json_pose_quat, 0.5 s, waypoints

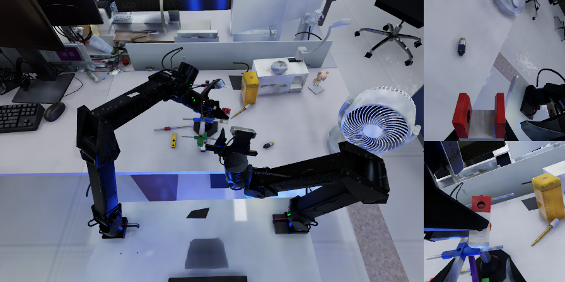R 247 -84 205, 100 6 -7, 3 -93 -35, 38. L 308 -71 206, -16 -83 -54, -64 -32 69, 28. Camera -195 -25 835, 54 0 -84, -3 -100 -1
{"right": {"position": [0.247, -0.084, 0.205], "rotation": [0.143, -0.724, 0.111, -0.665], "gripper": 0.038}, "left": {"position": [0.308, -0.071, 0.206], "rotation": [0.470, 0.808, -0.341, 0.097], "gripper": 0.028}}

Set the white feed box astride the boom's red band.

{"right": {"position": [0.247, -0.086, 0.204], "rotation": [0.141, -0.724, 0.112, -0.666], "gripper": 0.039}, "left": {"position": [0.311, -0.081, 0.211], "rotation": [0.490, 0.794, -0.346, 0.103], "gripper": 0.000}}
